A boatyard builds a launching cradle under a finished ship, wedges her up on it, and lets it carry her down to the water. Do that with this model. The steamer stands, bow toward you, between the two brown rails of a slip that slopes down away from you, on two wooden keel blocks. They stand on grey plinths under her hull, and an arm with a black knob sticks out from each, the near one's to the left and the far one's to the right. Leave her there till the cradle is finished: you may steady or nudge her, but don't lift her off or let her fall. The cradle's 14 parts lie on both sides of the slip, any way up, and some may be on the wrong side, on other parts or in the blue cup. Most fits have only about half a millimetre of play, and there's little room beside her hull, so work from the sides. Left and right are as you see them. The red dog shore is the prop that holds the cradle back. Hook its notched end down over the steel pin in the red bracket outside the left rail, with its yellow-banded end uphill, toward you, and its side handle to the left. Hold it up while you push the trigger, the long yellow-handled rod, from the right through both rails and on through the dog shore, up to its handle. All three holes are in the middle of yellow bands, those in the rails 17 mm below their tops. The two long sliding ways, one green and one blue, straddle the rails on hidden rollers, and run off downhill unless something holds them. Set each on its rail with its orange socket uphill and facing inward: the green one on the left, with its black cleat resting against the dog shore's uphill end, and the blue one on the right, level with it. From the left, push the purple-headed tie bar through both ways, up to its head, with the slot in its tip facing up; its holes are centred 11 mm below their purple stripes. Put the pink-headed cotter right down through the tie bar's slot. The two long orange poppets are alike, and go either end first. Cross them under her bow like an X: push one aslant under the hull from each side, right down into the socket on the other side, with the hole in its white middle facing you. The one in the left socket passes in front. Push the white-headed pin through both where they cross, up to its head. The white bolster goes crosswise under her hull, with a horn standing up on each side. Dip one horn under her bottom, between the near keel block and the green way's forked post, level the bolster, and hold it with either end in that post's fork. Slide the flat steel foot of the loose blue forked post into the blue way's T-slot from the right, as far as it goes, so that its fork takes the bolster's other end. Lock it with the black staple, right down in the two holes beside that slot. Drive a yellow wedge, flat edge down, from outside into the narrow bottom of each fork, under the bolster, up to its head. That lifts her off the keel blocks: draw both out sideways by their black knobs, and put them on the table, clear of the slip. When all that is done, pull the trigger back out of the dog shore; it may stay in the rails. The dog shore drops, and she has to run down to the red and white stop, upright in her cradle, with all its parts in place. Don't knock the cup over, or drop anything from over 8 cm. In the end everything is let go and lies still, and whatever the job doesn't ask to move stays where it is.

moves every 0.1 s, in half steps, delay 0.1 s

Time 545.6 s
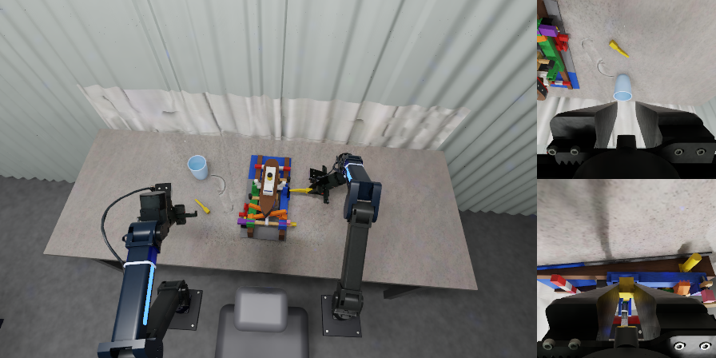C562 R542773383429571498493490401015 L425718340495581558400499493023

R499494502
hold
hold
hold
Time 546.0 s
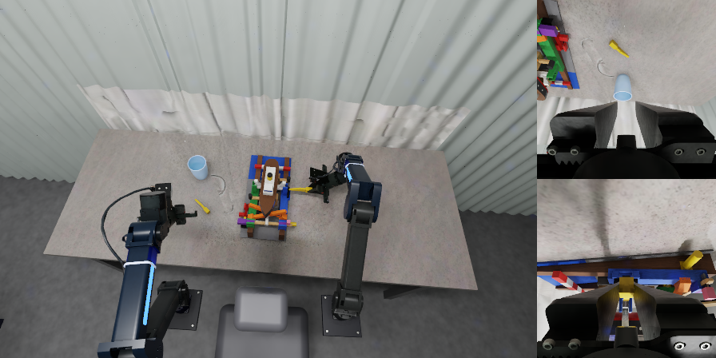C562 R542772384429570499492490401015 L425718340495581558400499493023

R498500499498500499490
R496500500
R489500499
R485500499
R488500501
R486500501
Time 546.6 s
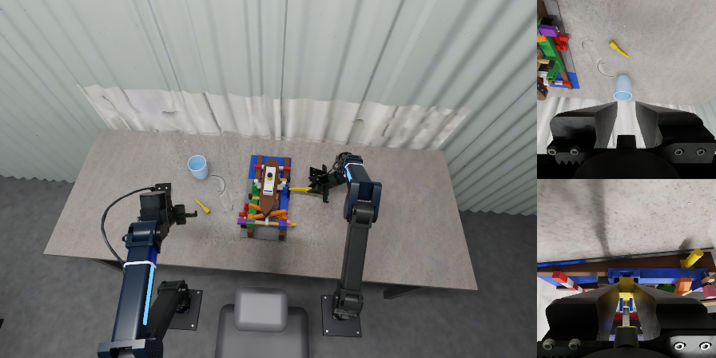C562 R541772384429570499491489401015 L425718340495581558400499493023

R486502501
R489502503
R495500502
hold
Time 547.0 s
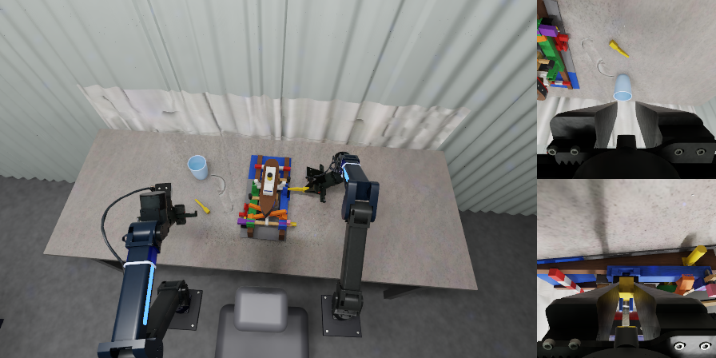C562 R538772384429570498492489401015 L425718340495581558400499493023

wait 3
R497504501
R495504502
R485504503
R476504503
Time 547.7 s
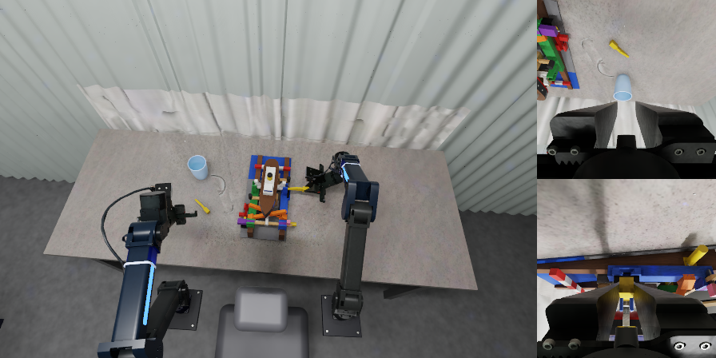C562 R538772384429570499491490401015 L425718340495581558400499493023

R471502503
R471500503
R472498506499502502490
R472500506
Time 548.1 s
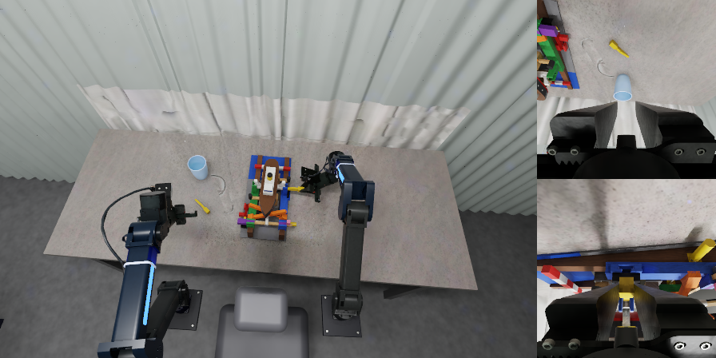C562 R533773384429571498491489401015 L425718340495581558400499493023

R472498506
R469498504
R467498503
R467500503
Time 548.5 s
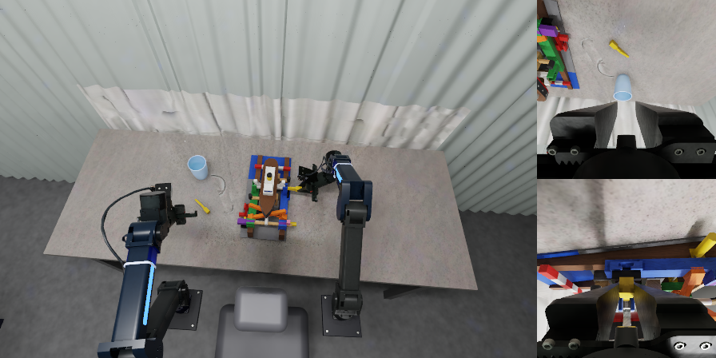C562 R531773385430571498490488401015 L425718340495581558400499493023

R467500503
R467498503
R467498503
R467500503
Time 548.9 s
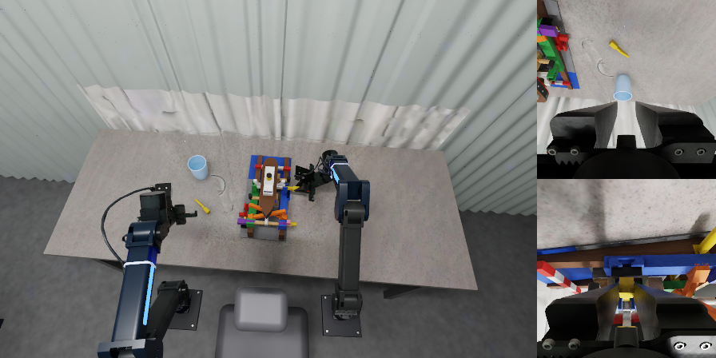C562 R528773385430571498490487401015 L425718340495581558400499493023

R472500501
R471498503
R472498501
R474500502
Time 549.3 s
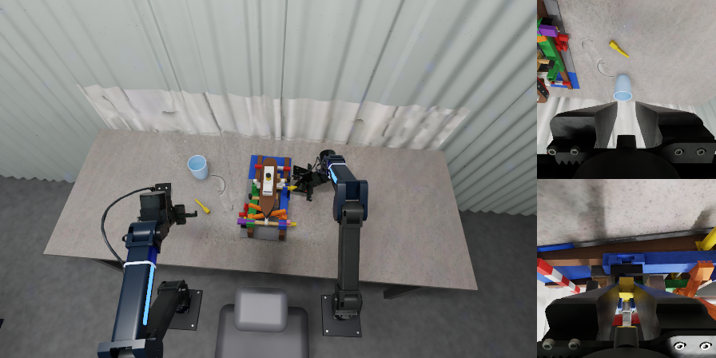C562 R526773385430571498489487401015 L425718340495581558400499493023

R477500501
R482500500
R486500501
R486498501
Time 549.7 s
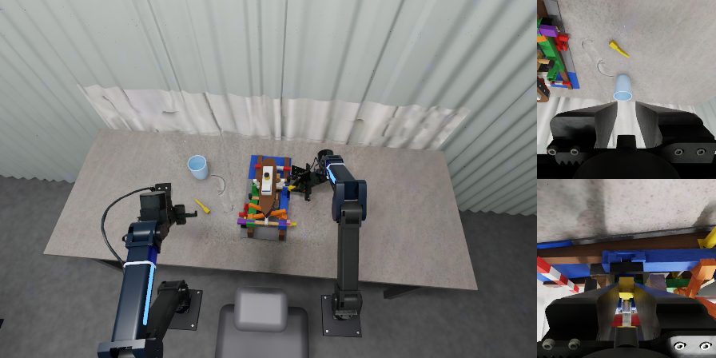C562 R524773385430571499490488401015 L425718340495581558400499493023

R487498500
R491498500
hold
hold
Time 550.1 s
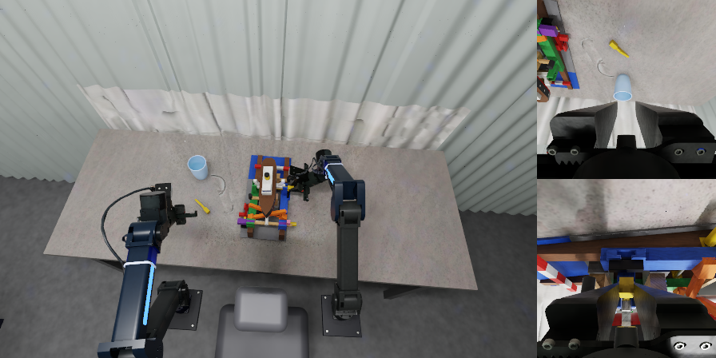C562 R523773385430571498491488401015 L425718340495581558400499493023

R497500501499500502514
R497498501499500502513
R500500500500500500511
R509508500
R510508498
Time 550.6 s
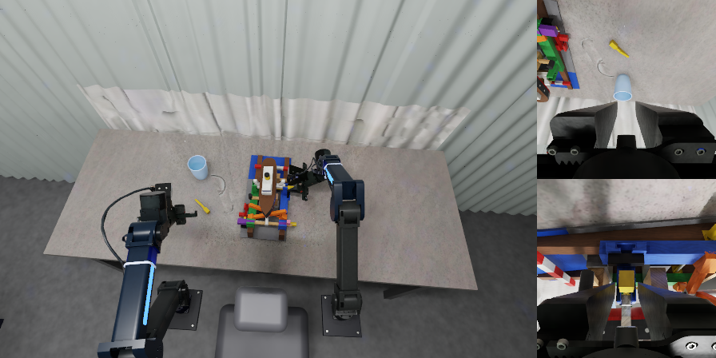C562 R521771386427568498492489401027 L425718340495581558400499493023

R509506500
R506504501
hold
hold
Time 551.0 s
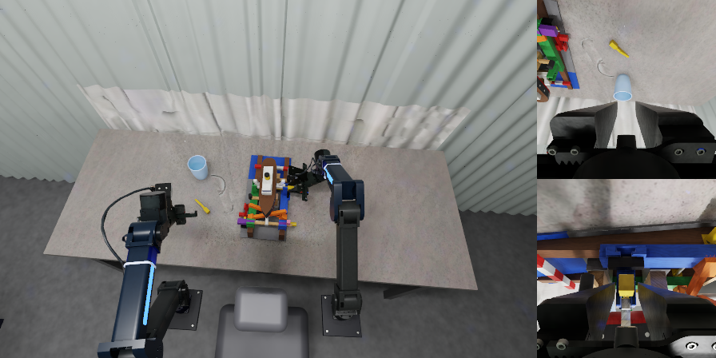C562 R521772385429570498492489401027 L425718340495581558400499493023

hold
hold
R507494499 L499506511497496501517
R513488500 L496514520497494501517
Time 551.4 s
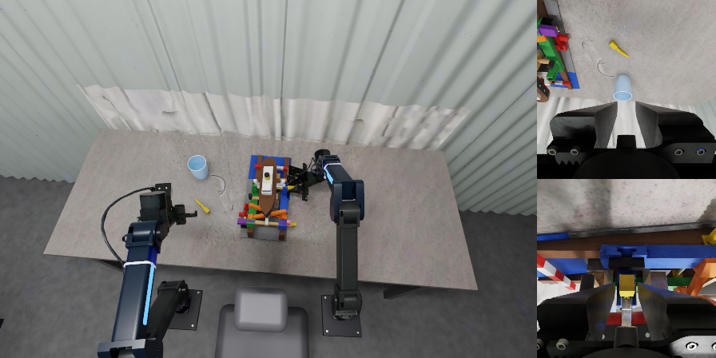C562 R521772386429570498492489401027 L425718341495581558400499493026

R531472501 L494534549497482501509
R546456502500502500500 L495554570496472500500
R566446499498514495500 L497572582497464501500
R578444498496524491500 L501584584499460502500
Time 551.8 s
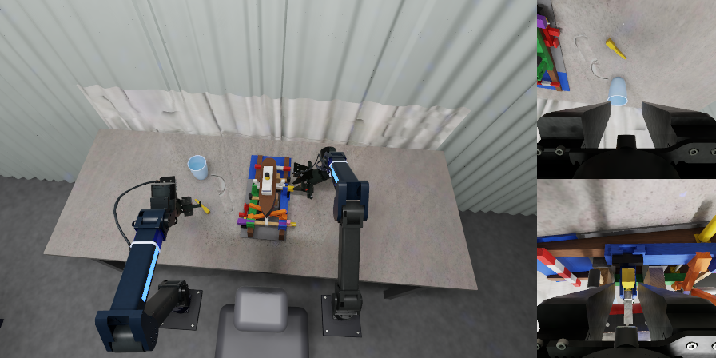C562 R528767386429571499489488401027 L425726350489584553402498483039

R593440495493534487500 L506590578505460503500
R602440491491542486500 L509594573507458504500
R606442484490548485500 L514600559509458505500
R603442480490550485500 L517604552512460507500
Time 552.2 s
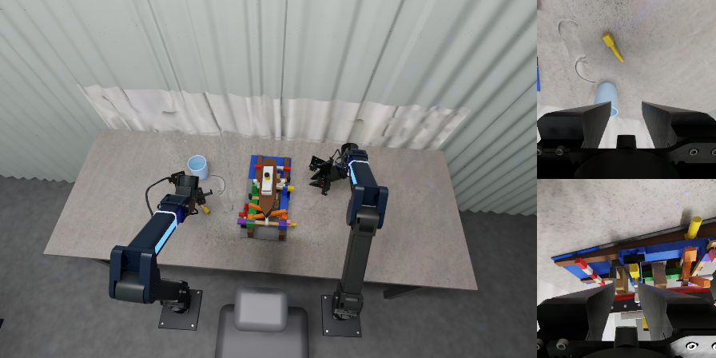C562 R545756385436576511467487407027 L427745363475584548408495461039

R601442472491550486500 L519604537514462508500
R602444466491552486500 L518602526516464508500
R601446459493554487500 L514588512519468508500
R599448455493554487500 L510576503517472507500
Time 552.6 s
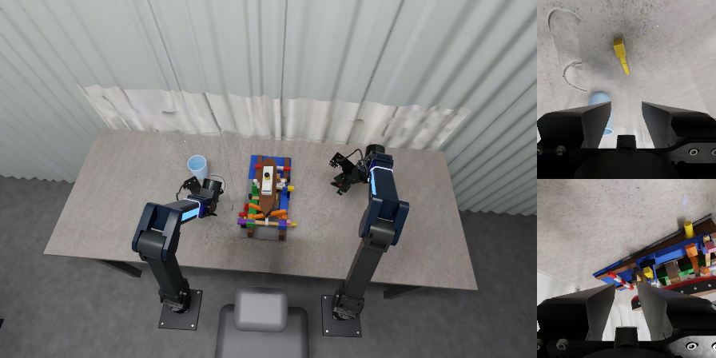C562 R564745379450583525438486423027 L432765369462580547418494443039

R596448447494556490500 L504548502512480507500
R595450442494558490500 L498530499509486505500
R590452433497560489500 L494512499506492506500
R586454428497562489500 L493506496503496504500
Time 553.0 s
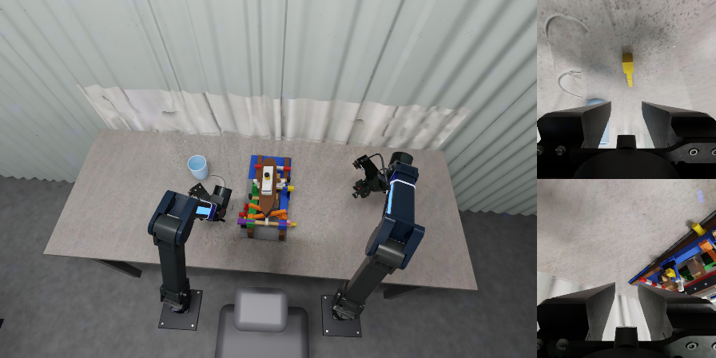C562 R582735368467587536414488451027 L434774370456576548424498435039

R581456421498564490500 L492504494
R578458417498566490500 L492504494
R573462410501568489500 L492504494
R569464405503568490500 L492504494
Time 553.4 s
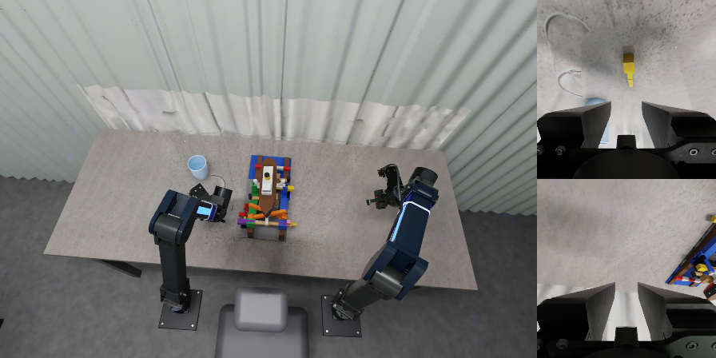C562 R596727352490590543401494489027 L434774370456575549424498434039

R562468401505570491500 L494504494
R557470397506572489500 L496502495
R548474392508576489500 L497502496
R545474390509576487500
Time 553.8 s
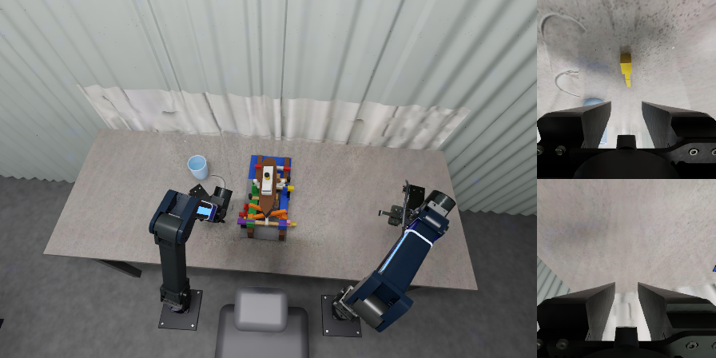C562 R607722333514589544406499533027 L433774370455575548425497434039

R537480393511576488500
R531484394512574486500
R522488408512564486500
R517488421511556488500
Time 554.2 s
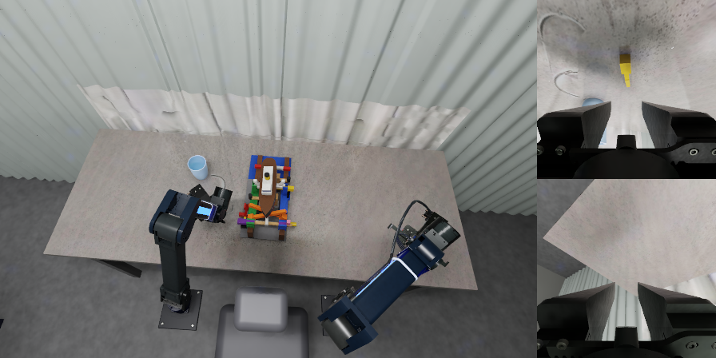C562 R611719313539585536430502571027 L433774370454575548425497434039

R514490448510538490500
R510492469506524492500
R508494489504512493500
R509492496503506495500
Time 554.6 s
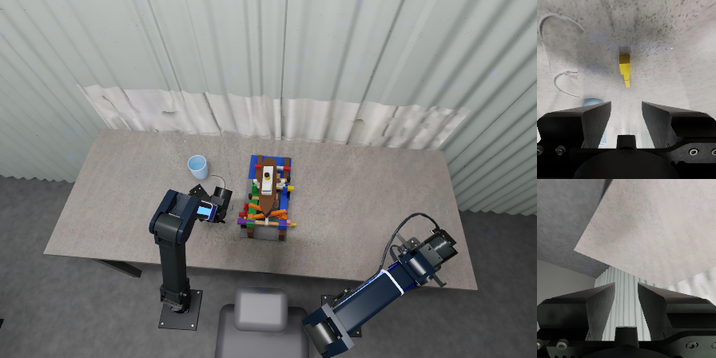C562 R612719304549582530447501585027 L433774369454575548425497434039

R508492498501504494500
R507492499501502494500
R507490499501502494500
R507490499501500494500
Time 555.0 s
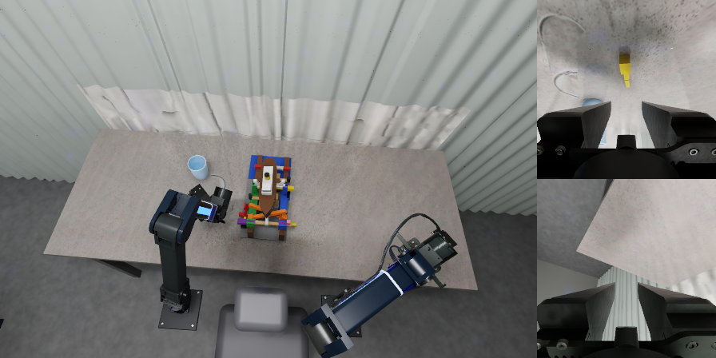C562 R613719303550582529449501586027 L433774369454575548425497434039

R504494500
R504496500
hold
hold
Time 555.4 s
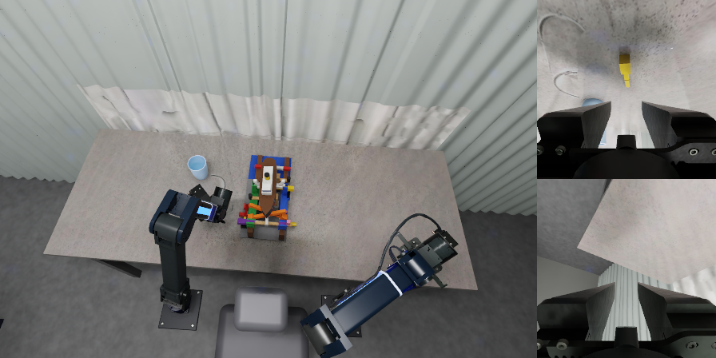C562 R613718303552580530449501586027 L433774369454575548425497434039

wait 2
L503510499502496501500
L504520497504494502500
L506540497507492504500
L506554497512488504500
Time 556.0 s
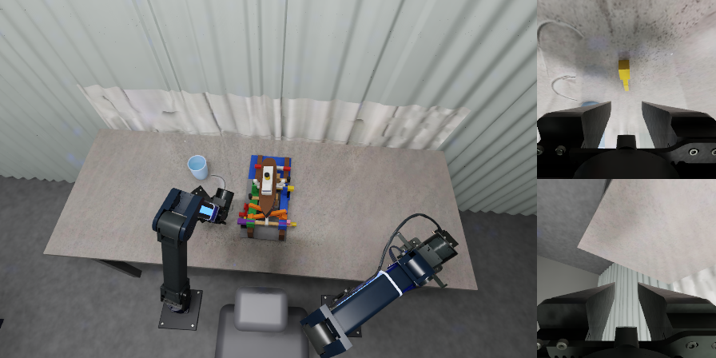C562 R614718303552580530449501586027 L434778369452574547427496432039

L500558504511490501500
L492552511509494500500
L489538517507498499500
L490530515
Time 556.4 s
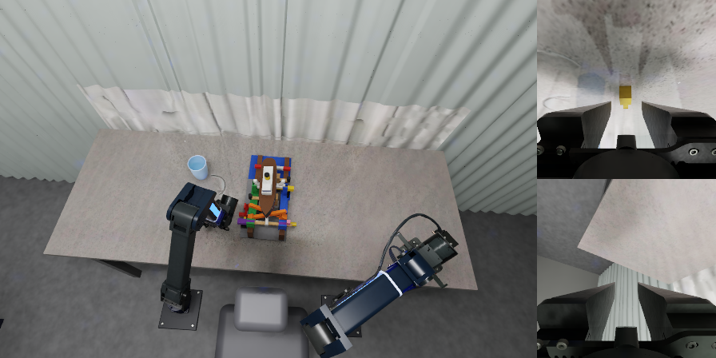C562 R614718303552580530449501586027 L433788369449571548430498429039

L493518512
L496510507
L498504504
hold
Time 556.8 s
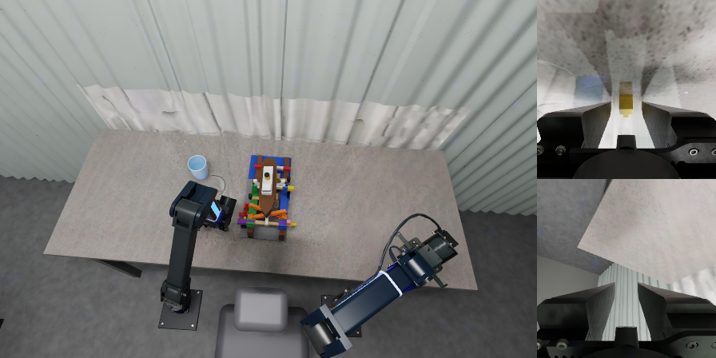C562 R614718303552580530449501586027 L432792370449570549431499428039

L500502500500500500460
L500502500500500500460
L500502500500500500474
L500502500500500500485
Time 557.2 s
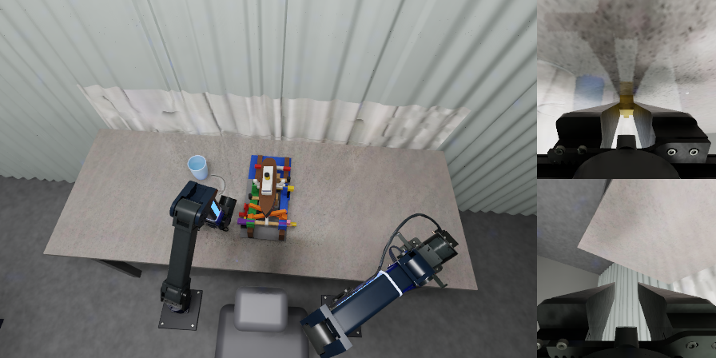C562 R614718303552580530449501586027 L432792370449570549431499428015

L500500500500500500485
L500500500500500500485
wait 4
L500492500
L500484500
L499464502496502500490
L500446504496506500490
L497448510478518502490
